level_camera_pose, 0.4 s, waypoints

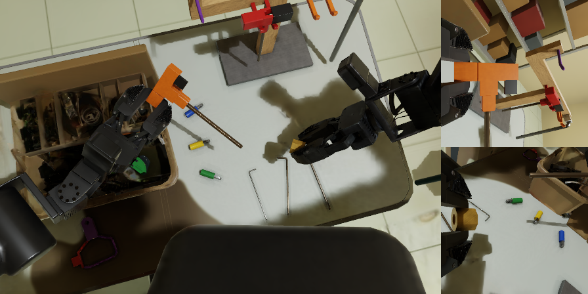R 170 702 165, -68 72 -16, 38 53 75, 31. L -131 624 247, 47 30 83, 79 28 -55, 26. Camera 780, 0 97 23, 100 0 0
R543676291432572484538553575031 L467656312547530583579528445026

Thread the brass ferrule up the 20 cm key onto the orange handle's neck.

R537674290423563488536558573000 L467656312547530583579528445000
